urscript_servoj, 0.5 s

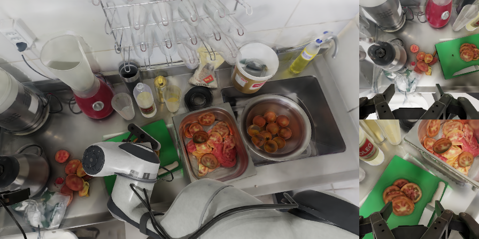R joints 70 32 -15 -98 -11 123 110, 414 194 368, 20 -26 -95, -73 -68 3, 88. L joints 28 -39 14 -151 0 124 40, 313 552 567, 26 -1 -97, 0 -100 1, 88. Camera 222 97 1207, 35 -5 -94, -16 -99 0
servoj([1.2155, 0.5625, -0.2656, -1.7122, -0.1915, 2.1440, 1.9128]) # right
rq_move(0) # right
servoj([0.4820, -0.6876, 0.2496, -2.6373, -0.0020, 2.1569, 0.6910]) # left
rq_move(0) # left

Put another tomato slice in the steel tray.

servoj([1.2461, 0.8157, -0.2474, -1.3921, -0.2014, 2.0391, 1.9127]) # right
rq_move(1) # right
rq_move(1) # left
